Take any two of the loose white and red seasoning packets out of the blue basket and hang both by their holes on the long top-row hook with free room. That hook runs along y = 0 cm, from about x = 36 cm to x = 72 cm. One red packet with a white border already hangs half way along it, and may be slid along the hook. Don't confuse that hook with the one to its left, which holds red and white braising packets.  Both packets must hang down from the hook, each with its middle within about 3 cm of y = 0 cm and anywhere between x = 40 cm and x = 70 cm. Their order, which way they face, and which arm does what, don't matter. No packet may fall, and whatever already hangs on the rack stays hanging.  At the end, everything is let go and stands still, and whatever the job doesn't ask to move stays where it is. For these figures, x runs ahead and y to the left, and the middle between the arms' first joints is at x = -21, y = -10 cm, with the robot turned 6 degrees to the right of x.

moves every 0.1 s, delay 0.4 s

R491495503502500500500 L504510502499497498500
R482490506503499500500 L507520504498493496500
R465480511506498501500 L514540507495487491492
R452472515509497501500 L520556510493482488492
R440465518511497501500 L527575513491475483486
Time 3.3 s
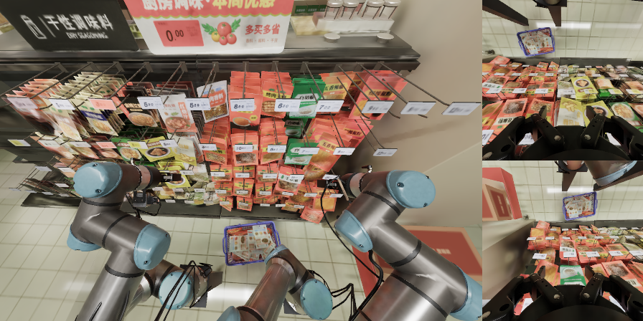C555 R585649316504589546400500508088 L423645326502587549400500505088

R432461520513496501500 L532589516490471480486
R428458521513496501500 L536599517489467478486
R426457522514496501500 L538605518488465477487
R425456522514496501500 L538609517487464477486
R424456522514496502500 L538610516487464477486
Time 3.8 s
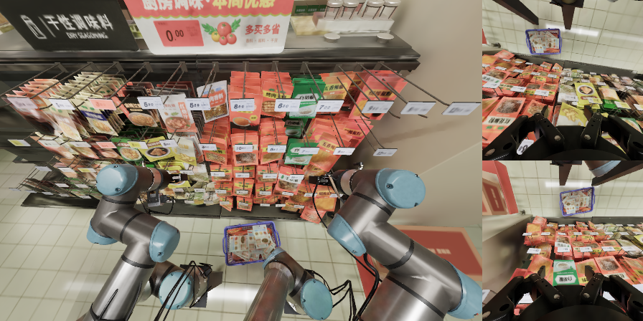C555 R574643320502586552400499506088 L428658329504589545401509490080

R424456522514496502500 L537611513486464478485
R423456522514496502500 L536611510486463478487
R423456523514496502500 L535611507485463479487
R423456523514496502500 L533611504485463479489
R423456523514496502500 L532611501484462480494
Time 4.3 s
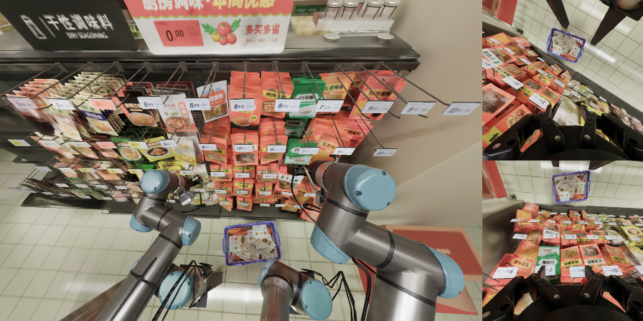C555 R552631326499577563400497502088 L439689334511593536416528454064

R423456523514496502500 L530611498483462481500
R423456522514496502500 L529611494482462482500
R423456522514496502500 L528611491481462482500
R423457522514496502500 L526611488481462483500
R422457522514496502500 L525610485480463484500
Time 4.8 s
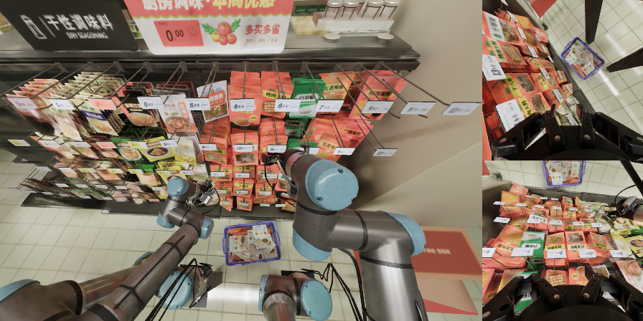C555 R530618333495567574400496497088 L450723337519594528447533422049

R422457522514496501500 L524610482479463485500
R422457522514496501500 L524610479479463485500
R422456522514496501500 L525611477478463486500
R423456522514496502500 L526611475477463487500
R424457522513496502500 L527611473477463488500
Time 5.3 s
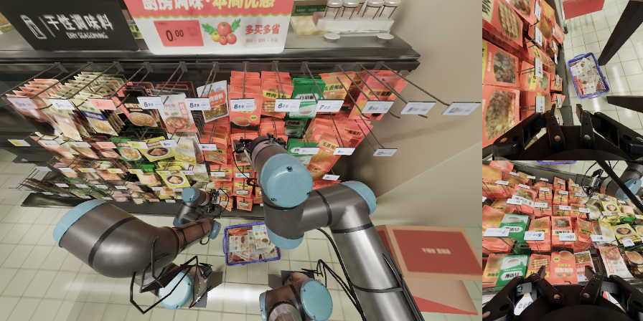C555 R507604341491556582400495492088 L458756335527594518488522403048

R424458522513496502500 L528611470476463489500
R430462520512497502500 L529611468475463490500
R436465518511497501500 L530612465475463490500
R447471515509498501500 L531612463474463491500
R457476512508498501500 L532612461473464492500
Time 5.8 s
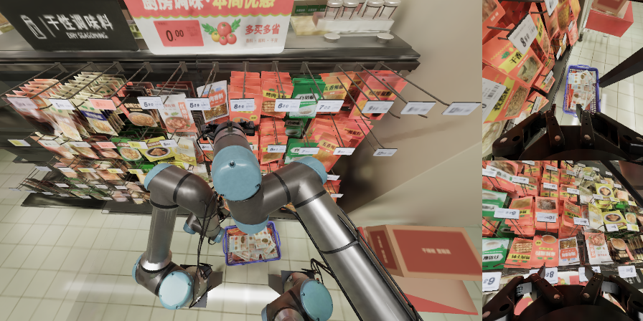C555 R484591348487543589401496487088 L466789329536593509528498404048

R471484508505499501500 L534611459472464493500
R482490505503499500500 L535611457472465493500
R490495503 L535610456472465494500
R495498501 L535609455472466494500
R497499501 L533603457473468494500
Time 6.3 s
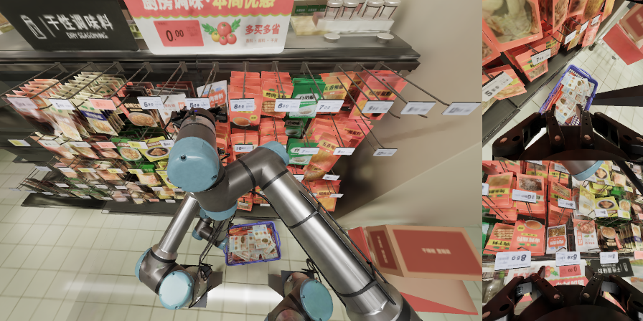C555 R467581353484533593401496484088 L475822319543590499560471426048

L531597460474470495500
L527585465477474495500
L524575469480477496500
L519560475484481497500
L516548479487485497500
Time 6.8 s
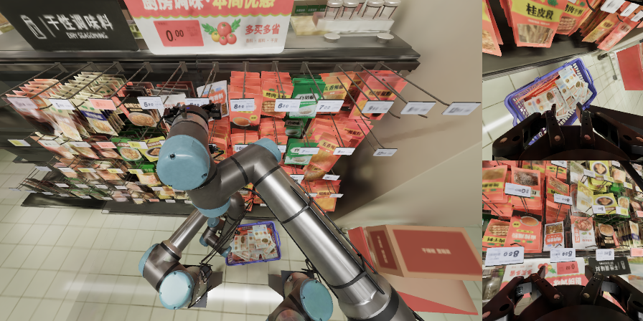C555 R463579354483532593401496483088 L486855307551586491578450463048

L510532486491490498500
L507520491495494499500
L503511495497497499500
L502505497
L501503498
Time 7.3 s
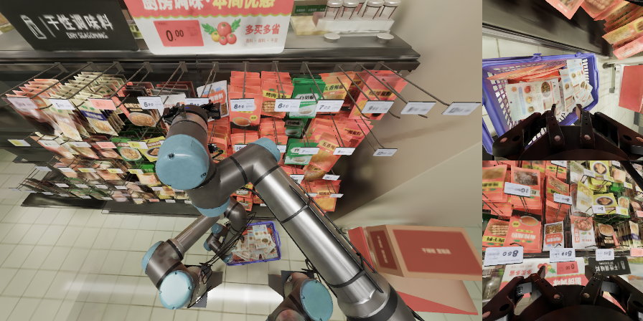C555 R463579354483532593401496483088 L493876298557581487581442492048

hold
hold
hold
hold
hold
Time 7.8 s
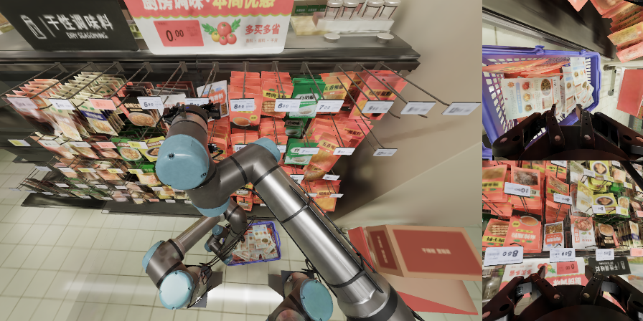C555 R463579354483532593401496483088 L494880296558580486581441498048

hold
L505505499500500497500
L510511497500499493500
L518521494500499486500
L525530491500499481500
L530535490501499479496
L533538489501499479495
L532534490500499483500
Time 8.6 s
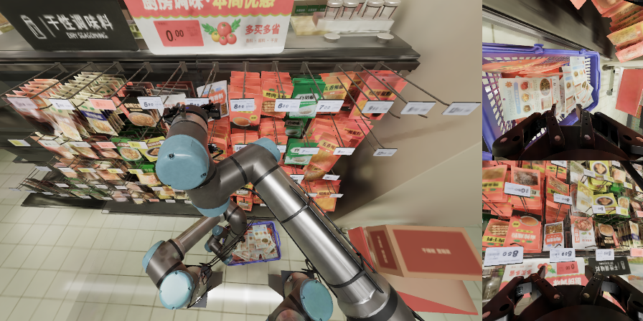C555 R463580354483532593401496483088 L495882296560579486579439498048

L530530491500499488490
L526524493500499492500
L523520495500500496500
L521517496
L519516497500500499504
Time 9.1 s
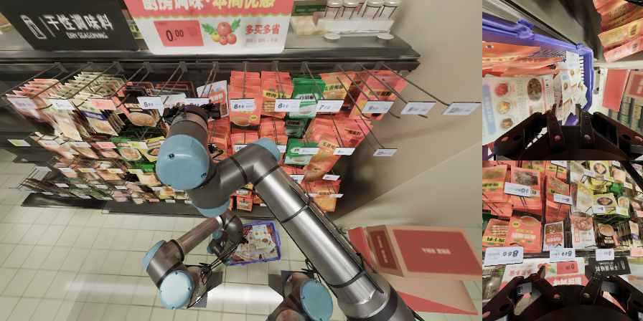C555 R463579354483532593401496483088 L504892293575565487566425498045

L515512498500500500505
L511510498500500500505
L507506499500500500483
L504503499500500500479
L502501500500500500460
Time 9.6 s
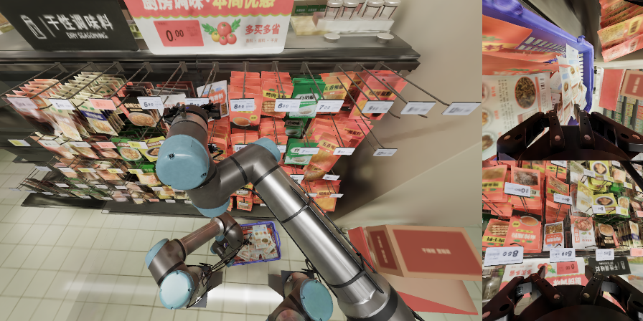C555 R463579354483532593401496483088 L511898291578561487562421499039

L501500500500500500460
L500499500500500500470
L500499500500500500478
L504489500500500500491
L509480500500500500492
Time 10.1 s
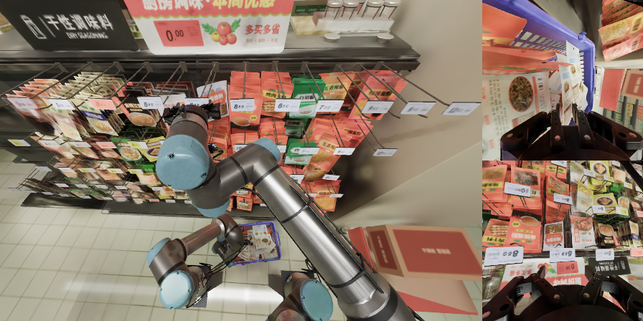C555 R463579354483532593401496483088 L513899291578561487562421498026

L513465501499500500492
L517453501
L502447501500501500494
L487445500500501500494
L473444500500501500495
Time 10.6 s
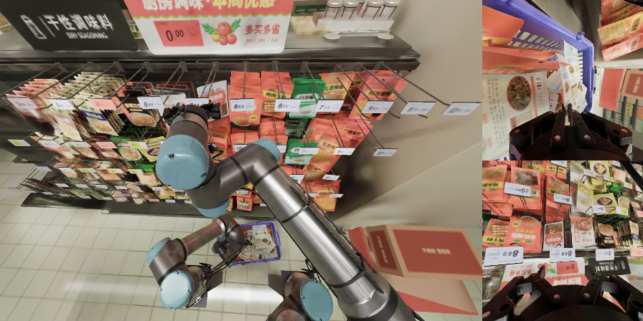C555 R463579354483532593401496483088 L514898291578561487562421498007

L464444499
L462442499
L462440499
L466440498
L470440498
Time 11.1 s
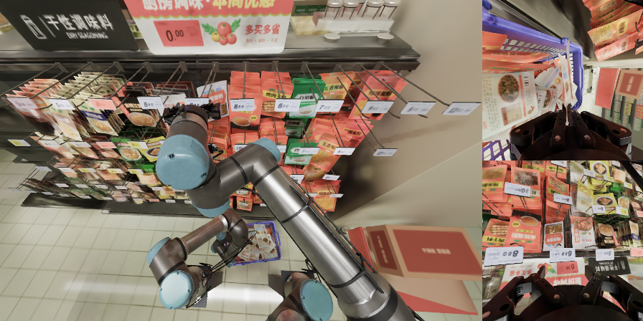C555 R463579354483532593401496483088 L513883291578561486562421499005

L476448498
L481455499
L488469500
L493480500
L496488501
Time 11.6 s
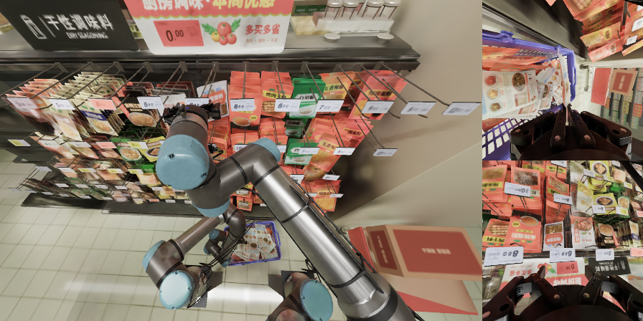C555 R463579354483532593401496483088 L502866290578561486562422499005

L498493501
L499496501
L500497501
L500498501
hold
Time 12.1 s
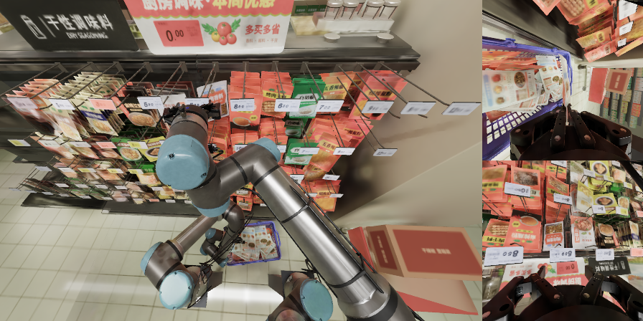C555 R463579354483532593401496483088 L498857290578561486562421499005

hold
hold
hold
hold
L496491503503501499495
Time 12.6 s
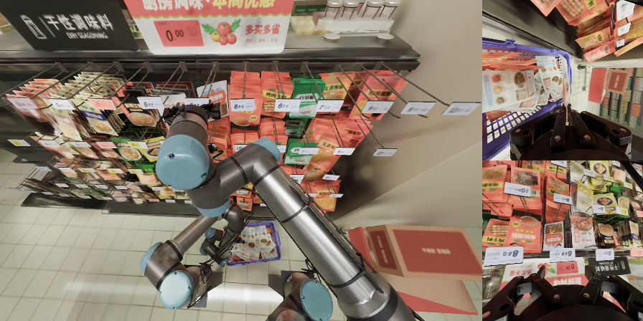C555 R463579354483532593401496483088 L498856290578561486562421498005

L493480507507501499495
L485461514513503498495
L479444520518504497495
L471425527524506496495
L466411532529507495495
L462401535532508494495
L459395537534508494495
L458391537534508494495
L458389537535508494495
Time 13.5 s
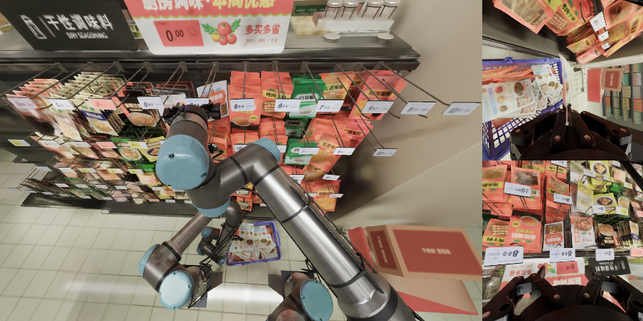C555 R463579354483532593401496483088 L493844295579561492559421485005

L459388536534508494495
L459387534534508494495
L461386532533508494495
L462385530532508494495
L464384528530508494495
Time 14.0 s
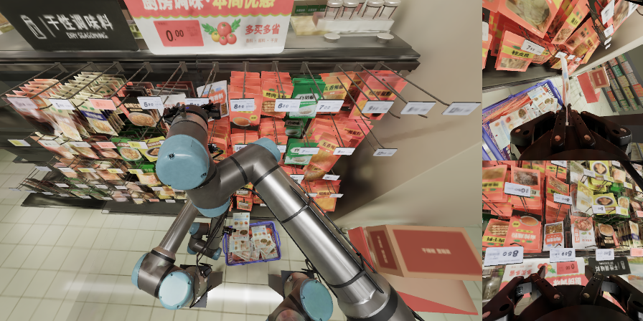C555 R463579354483532593401496483088 L482812306583555506551428453005

L466383526529507495495
L468382524528507495495
L470381522527506495495
L472380520527506495495
L473380518526506495495
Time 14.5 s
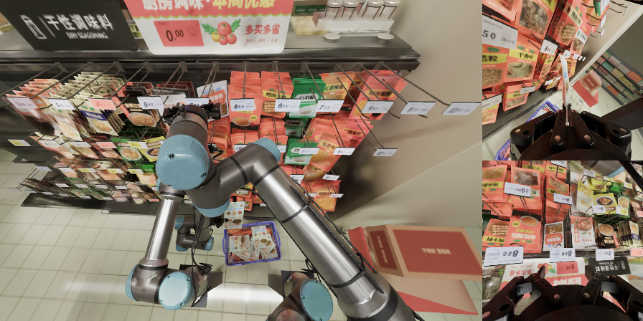C555 R463579354483532593401496483088 L471778317587546516542445427005

L475379517525506495495
L476379517523506496495
L478378517521505496495
L480378517520505496495
L482377518518505496495
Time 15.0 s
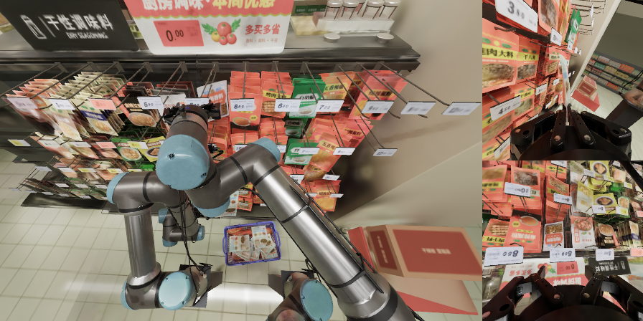C555 R463579354483532593401496483088 L462742324591536521534466412005

L484377518517504496495
L486376518515504496495
L488376519513504496495
L490376519511503496495
L491375520510503496495
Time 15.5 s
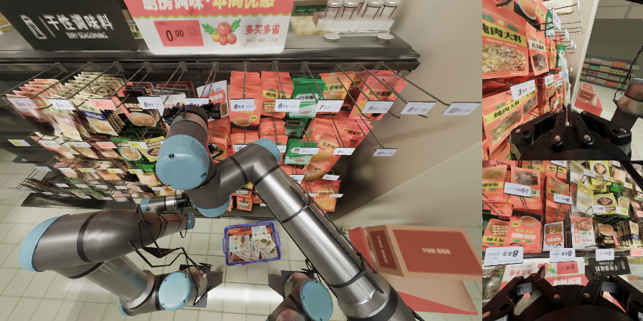C555 R463579354483532593401496483088 L455706330594526523527485405005

L493376522509503497495
L493377524509503497495
L495386528509502498495
L496394531509502499495
L497410532509501499495
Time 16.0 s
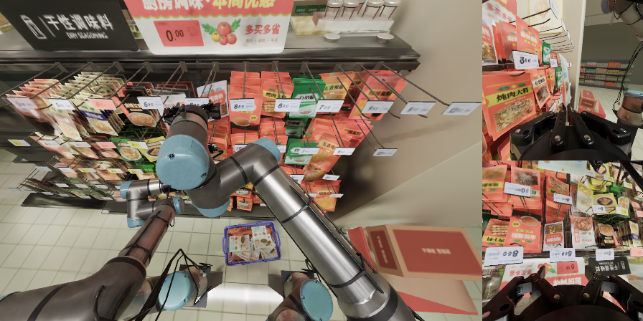C555 R463579354483532593401496483088 L452669337596519522523497403005

L498422533508501500495
L500439529507501500495
L500453526506500501495
L501469519504500501495
L501481512
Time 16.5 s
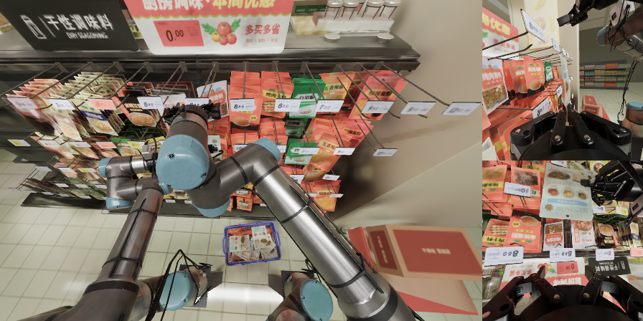C555 R463579354483532593401496483088 L450636345596515522521506402005

L500491507
L500496504
L500499502
hold
hold
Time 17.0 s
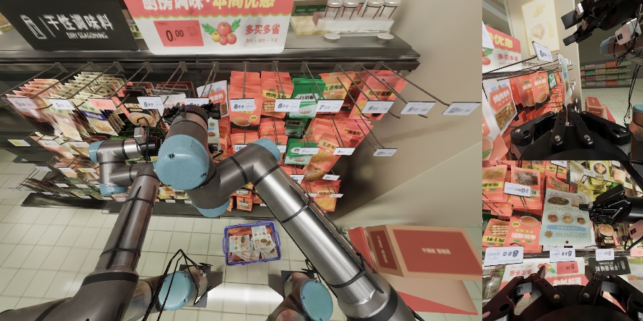C555 R463579354483532593401496483088 L450622352596515522521512403005

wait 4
L500498507503501500495
L500496514507501500495
L499495521510502501496
L499493526513502501495
L499493528514502502496
L499493529515502502496
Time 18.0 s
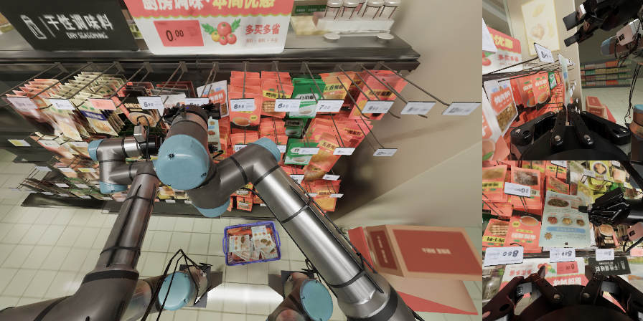C555 R463579354483532593401496483088 L450622353596515522521513403005

L499500526512501501495
L500508522509501501495
L500516517504501500496
L501521513499501499496
L502518511493500499495
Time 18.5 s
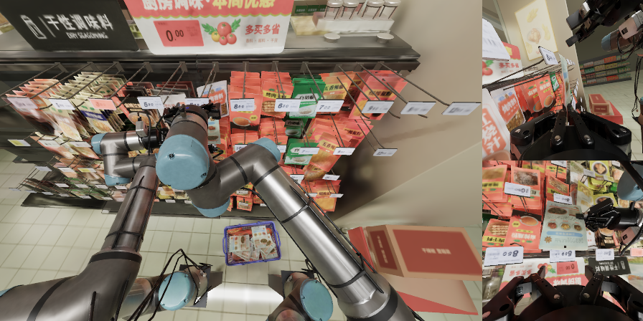C555 R463579354483532593401496483088 L450620361597513522518525405005

L503515510488500498496
L503507509486500498495
L503501508484500497496
L503498506488500498496
L502497504492500498495
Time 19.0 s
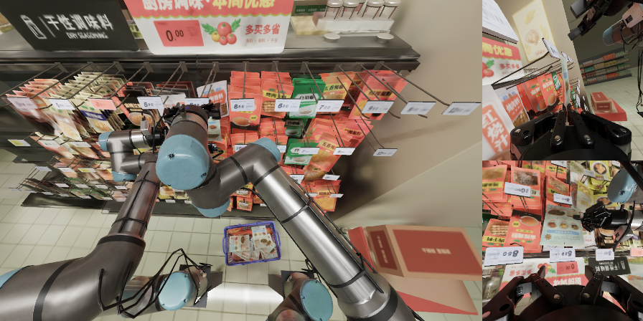C555 R463579354483532593401496483088 L450624366597512522518528406005

L501498502496500499496
hold
hold
hold
hold
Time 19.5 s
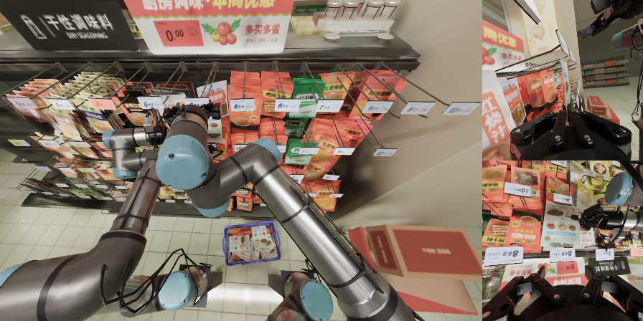C555 R463579354483532593401496483088 L451625368597513520518515403005

L501499501498500500496
L501499502497500500496
L501499503496500499496
L501499503495500499496
L501501504495500499496
L501502504494500499496
L502503505493500499496
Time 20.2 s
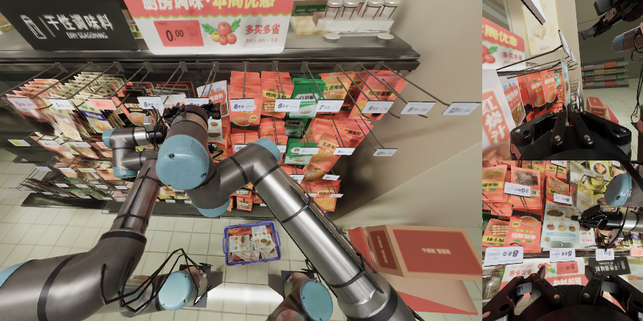C555 R463579354483532593401496483088 L451625369597513520518513402005

L502505506493500499496
L501506507492500500496
L500507508491500501496
L500506510490500501496
L501506511489499501496
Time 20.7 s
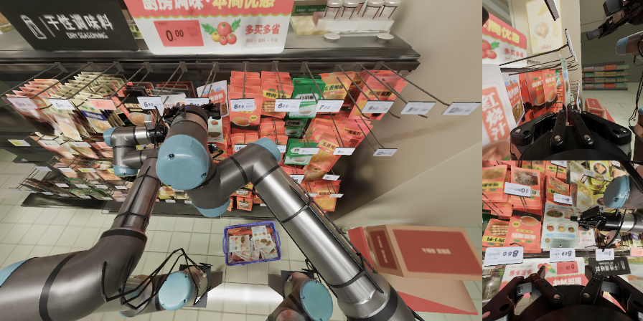C555 R463579354483532593401496483088 L452625370597513519518507402005

L502505513490498500496
L503504514491496499496
L503503515492495499496
L503502515493495499496
L503503516494494499496
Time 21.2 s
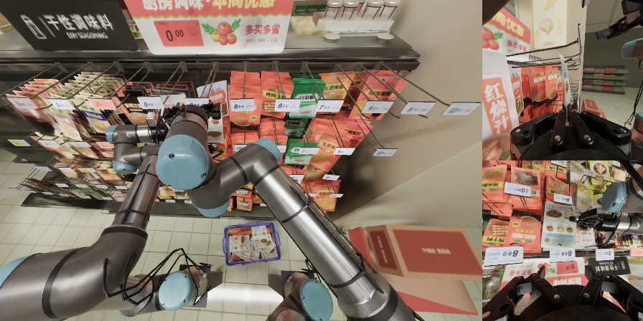C555 R463579354483532593401496483088 L452626372597515518518497402005

L504503516494494499496
L503502518496495499496
L502502520498497500496
L501501519
L500502517
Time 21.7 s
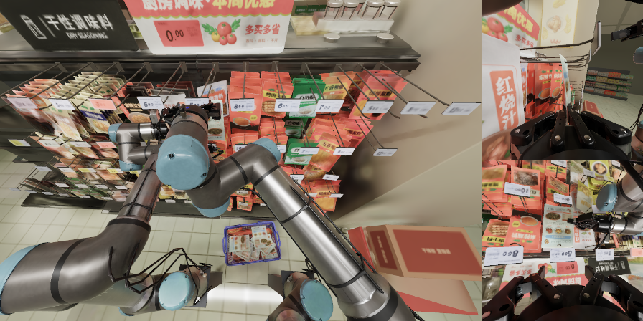C555 R463579354483532593401496483088 L453627377596516521523489403005

L500501512
L500501507
L500501504
L500501502
hold
